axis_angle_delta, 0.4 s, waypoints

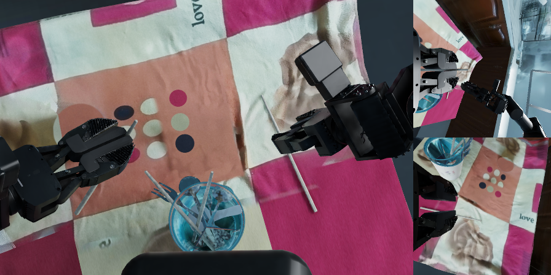R 304 -194 147, 22 32 -92, 37 -90 -22, 22. L 327 71 332, 29 -86 -42, -92 -37 12, 4. Camera 151 -6 1143, 18 -5 -98, -26 -97 0

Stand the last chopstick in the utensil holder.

right position: 5.1 -0.6 -6.5; rotation: -0.61 0.71 -0.36 24.6; gripper: 2.3
left position: -9.6 -5.3 2.0; rotation: -0.89 -0.33 0.30 25.7; gripper: 0.0
